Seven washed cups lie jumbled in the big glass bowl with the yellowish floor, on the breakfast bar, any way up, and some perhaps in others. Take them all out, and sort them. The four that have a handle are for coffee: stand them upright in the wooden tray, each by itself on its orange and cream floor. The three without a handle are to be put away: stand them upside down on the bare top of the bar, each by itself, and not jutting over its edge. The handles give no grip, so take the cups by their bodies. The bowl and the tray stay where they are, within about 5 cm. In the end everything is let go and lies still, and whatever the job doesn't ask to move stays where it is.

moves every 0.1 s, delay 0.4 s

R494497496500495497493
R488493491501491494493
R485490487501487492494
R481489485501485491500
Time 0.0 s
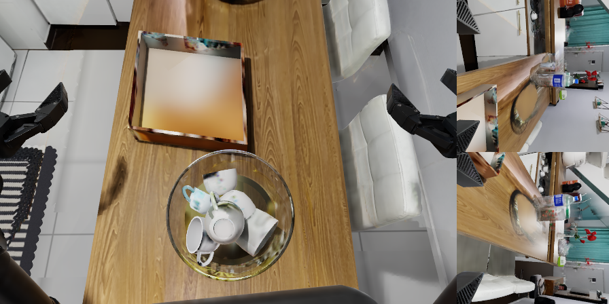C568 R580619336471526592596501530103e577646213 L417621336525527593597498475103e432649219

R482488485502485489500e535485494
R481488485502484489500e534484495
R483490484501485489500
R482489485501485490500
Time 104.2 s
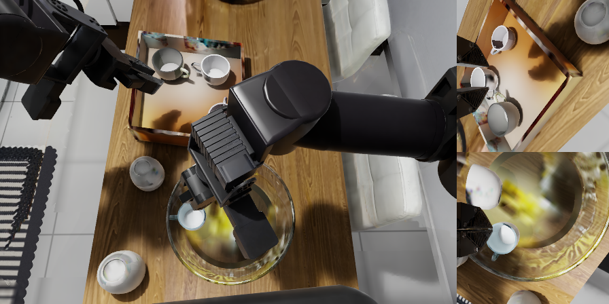C568 R486654285481598499415483451000e579592283 L462639345539586533437499578027e392562266

hold
hold
hold
R503502502504502502540
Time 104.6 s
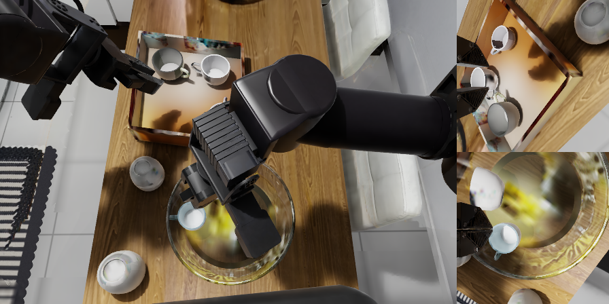C568 R487653285481598500415484451000e580591283 L462639345539586533437499578027e392562266

R506504504508504504540
R510507503510506505540
R511509503511508505540
R512510502511508505540
R512510501512508506540
R512511501512508506531
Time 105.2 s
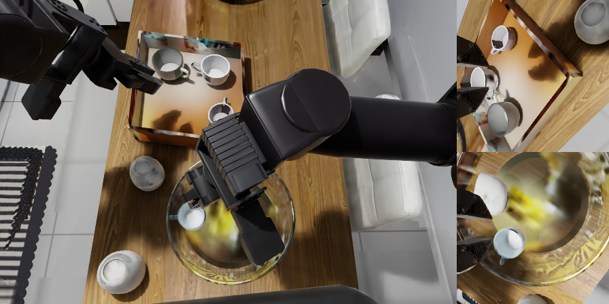C568 R489654288478597513412486454038e585593280 L462639345539586533437499578027e392562266

R511511498509507504518
R508509496505505503508
R506507497505504503500
R506506499505504502500
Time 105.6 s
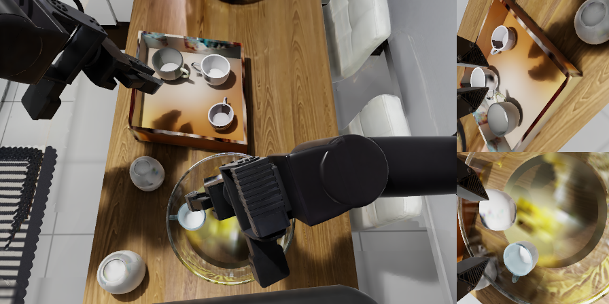C568 R493656292473590535408487463086e594598274 L462639345539586533437499578027e392562266

R506507498504503502500
R505506499504503502500
R505506498504503502500
R505506498504503502500
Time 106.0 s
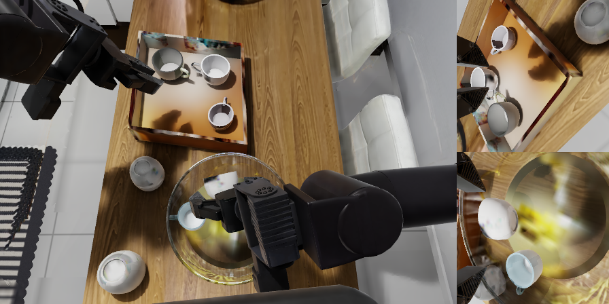C568 R496659293473585546406487468094e599603268 L462639345539586533437499578027e392562266

R505506498503503501500
R503504497
R500503496
R500501498
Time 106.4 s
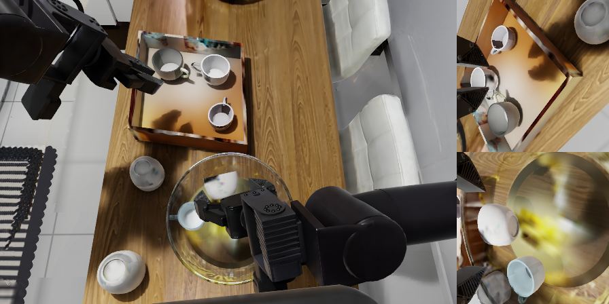C568 R498660294472580554405486472094e601606265 L462639345539586533437499578027e392562266

R500501498
hold
hold
hold
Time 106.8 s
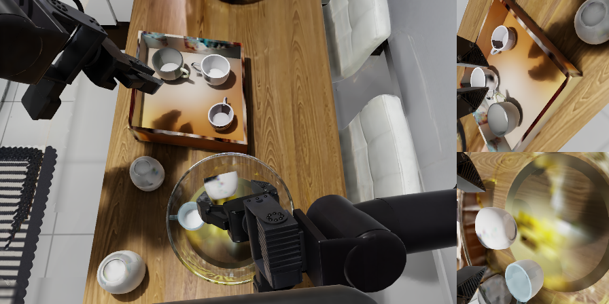C568 R499661293473579555405487473094e601607264 L462639345539586533437499578027e392562266

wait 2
R498505503500501496500
R496510506501503492500
R492515511502502492500
R492517513501501495500
R495516513501501496500
R497511510501501497500
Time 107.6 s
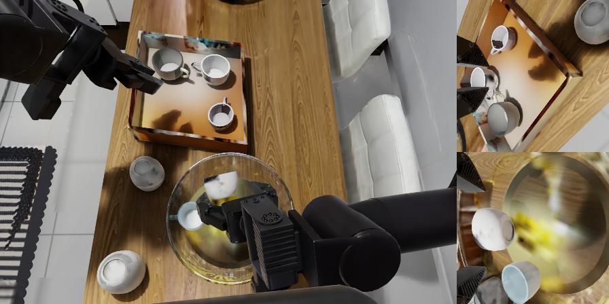C568 R498663294479581555403492475094e598608266 L462639345539586533437499578027e392562266

R498509507
R498508507
R499508506
R499507505e498496504
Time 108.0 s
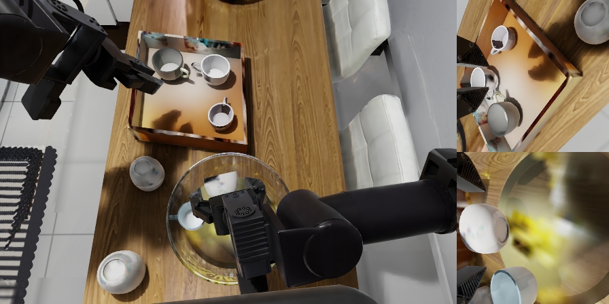C568 R496669298485581557403498476094e592611269 L462639345539586533437499578027e392562266

R499507505e498496504
R499504506
R499504505
R499504505
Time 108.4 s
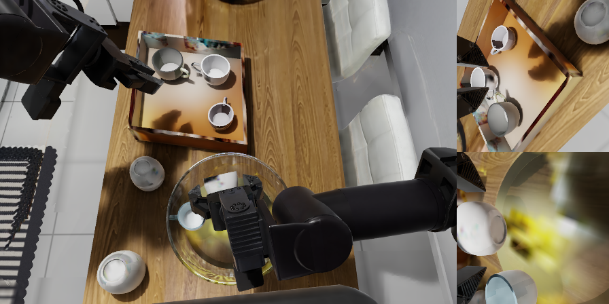C568 R495672300485581556403498477094e590611269 L462639345539586533437499578027e392562266

R500502504
R500501502
R500500501500500500460
R500500502500500500460
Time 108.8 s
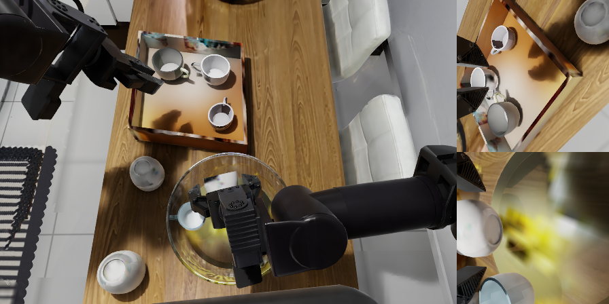C568 R495674302485581557403499477094e590611270 L462639345539586533437499578027e392562266

R500500502500500500460
R500500502500500500460
R500500501500500500460
R500500501500500500460
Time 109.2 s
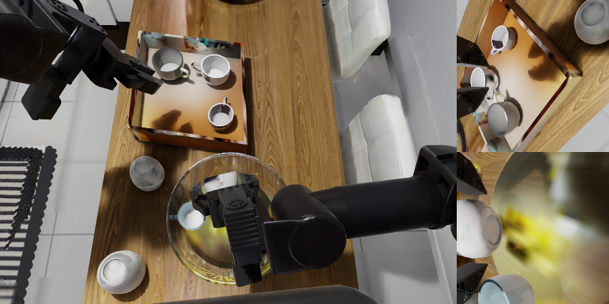C568 R495674302485581557403499477075e590611270 L462639345539586533437499578027e392562266

hold
hold
hold
hold
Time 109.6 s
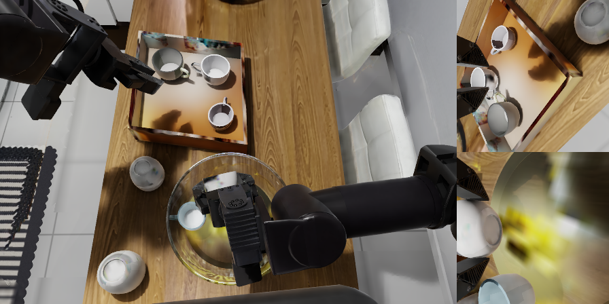C568 R495674302485581557403498476075e590610270 L462639345539586533437499578027e392562266

R501494499
R502487498
R502477499
R502471500
R503462502
R504456502
R503454504
R503457503
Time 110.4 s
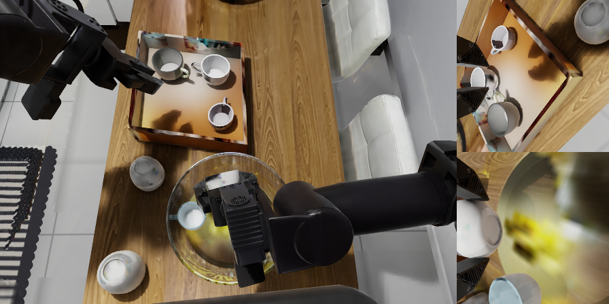C568 R497668301486582556403499477075e591607271 L462639345539586533437499578027e392562266

R501474502
R499489502e500489504
R499498499e500493503
R500498499
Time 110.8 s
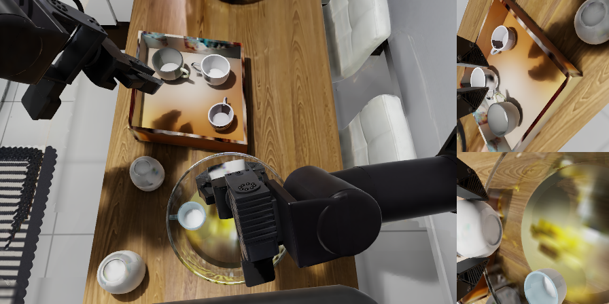C568 R499652302486582555403499477075e593601273 L462639345539586533437499578027e392562266

R499499498
R499499498
hold
hold
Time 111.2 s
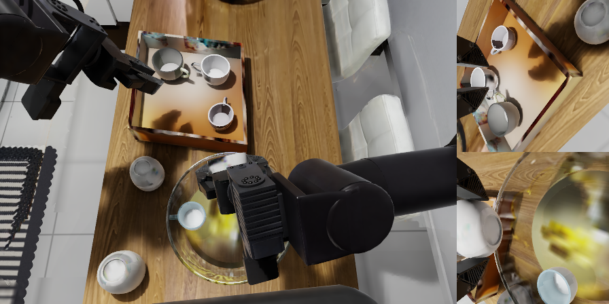C568 R499649303486581556403499477075e593597275 L462639345539586533437499578027e392562266

hold
hold
R505499495495502500490 L504503487499502502500
R510498490490503501490 L508506474498505504500
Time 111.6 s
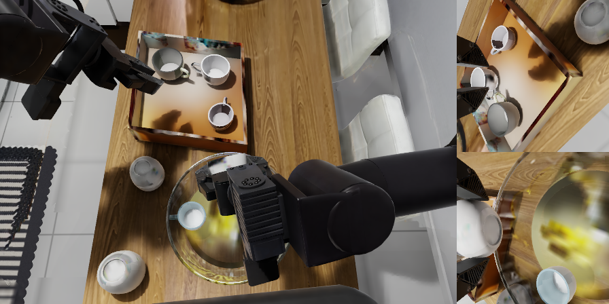C568 R499649302485581556403499477075e594597274 L462639345539586533437499578027e392562266

R512495490489504502490 L511507467498506505500
R512495490488504502490 L510508467498506505500
R510495491489504502490e512483498 L510507469497506505500
R511495493490504502490e513481498 L509507469497505505500
R513495492489504501490 L511507468498506506500
R512496491489504501490 L511507469498506506500
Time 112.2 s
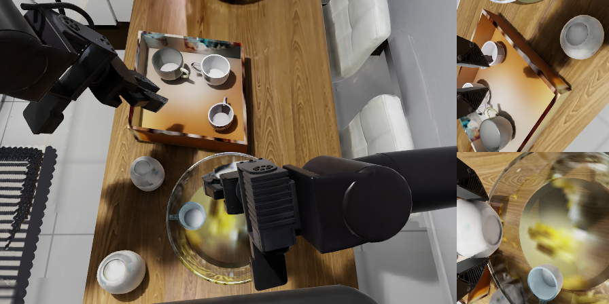C568 R503649296486590542402493482075e598595273 L466642333535589527444497583027e391561265

R511496493490504502490 L511507469497506505500
R512497491489504502490 L511508468497507505500e506502506
R512497491489504502490 L510508469498506505500e507502507
R511498491488505502490e512490493 L512508468497506505500
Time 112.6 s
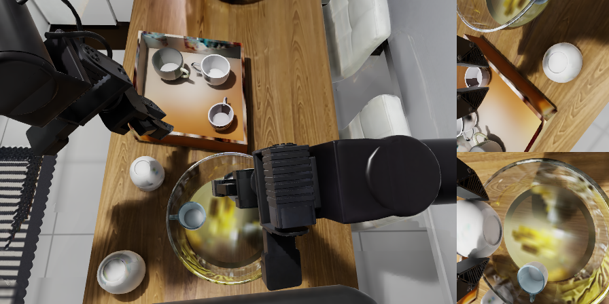C568 R507648291485595527401488489075e603590271 L469645320530593521450496586027e392561266

R512499491487505502490e511490492 L511508466497507506500
R513498493490504501490 L510507469498507505500
R512498492489504501490 L510508469497506505500
R512498490488504501490 L511508467497506506500
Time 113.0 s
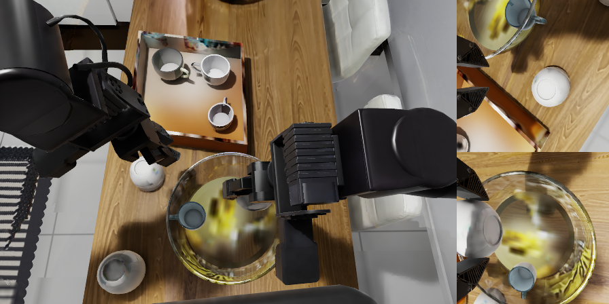C568 R511647285482598510402483497075e607588267 L472648306524596515457496590027e395560268

R512499492489505501490 L511508469498506506500
R512500489487505502490 L510508469498507505500
R513500487485505502490 L510508467497507505500
R511501492489504502490 L508506474498505504500
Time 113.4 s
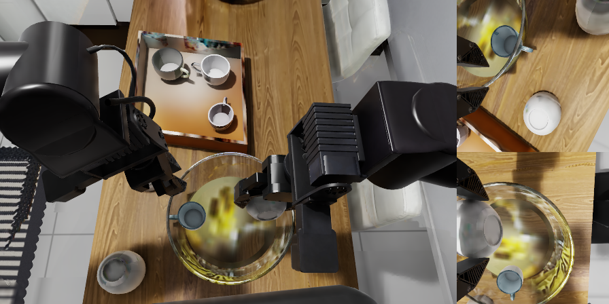C568 R516646281481598495402481505075e611586264 L476651293518598510465497594027e400558272

R513501490488504502490 L507505478499505504500
R515501484483506502490 L508506476498505505500
R518504484482507502490 L505504484499503503500
R518506483482506502490 L501502496e503504503
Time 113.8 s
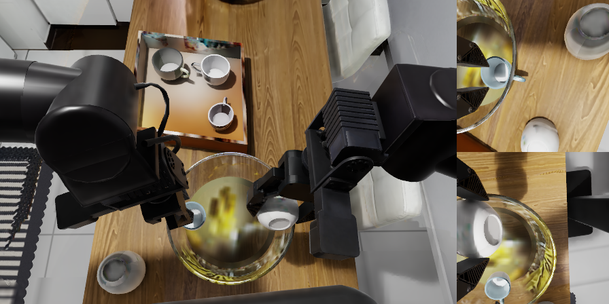C568 R521646276477595479403480514075e615586259 L480654280512599505473498596027e407556276

R518509483481506502490 Le499505501
R518511483481506502490
R518514482481506501490
R518515482481506502490
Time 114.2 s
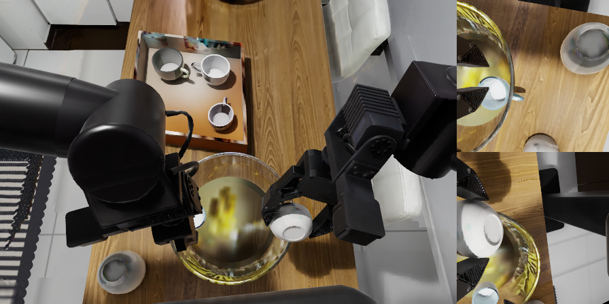C568 R527646268471586459405480526075e618588254 L481656274508600504477498597027e412555278

R518517482481506502490
R518520482481507501490
R517520481481506502490
R518521481481506502490
